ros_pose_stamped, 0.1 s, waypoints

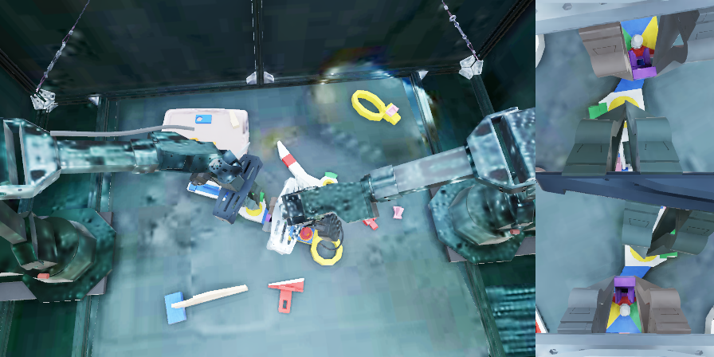R 29 10 48, 13 33 -94, 94 -35 1, 21. L 66 39 52, -17 -32 -93, -87 49 -1, 0. Camera -168 27 795, 37 -3 -93, -9 -100 -1
right_pose: {position: {x: 0.0290, y: 0.0100, z: 0.0483}, orientation: {x: -0.808, y: -0.562, z: -0.149, w: 0.099}}
right_gripper: {position: 0.0210}
left_pose: {position: {x: 0.0662, y: 0.0393, z: 0.0517}, orientation: {x: 0.494, y: -0.850, z: 0.097, w: 0.155}}
left_gripper: {position: 0.0000}

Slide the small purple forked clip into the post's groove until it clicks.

right_pose: {position: {x: 0.0267, y: 0.0062, z: 0.0443}, orientation: {x: -0.808, y: -0.564, z: -0.145, w: 0.095}}
right_gripper: {position: 0.0088}
left_pose: {position: {x: 0.0685, y: 0.0431, z: 0.0478}, orientation: {x: 0.496, y: -0.851, z: 0.090, w: 0.149}}
